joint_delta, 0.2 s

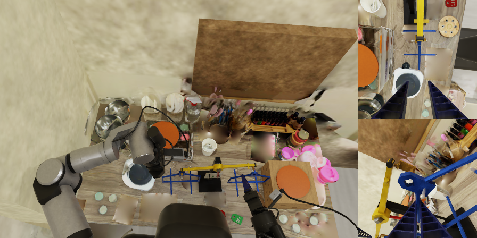R joints 29 -49 8 -126 -48 -10 -41, 365 -255 231, 95 28 -11, 5 -50 -87, 7. L joints -79 57 -52 -108 91 87 103, 361 76 277, 3 -26 -96, -99 -12 0, 35. Camera 31 14 1301, 48 1 -88, 7 -100 2

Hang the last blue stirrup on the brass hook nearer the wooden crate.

R485505499507497511499493 L500500500500500500500501
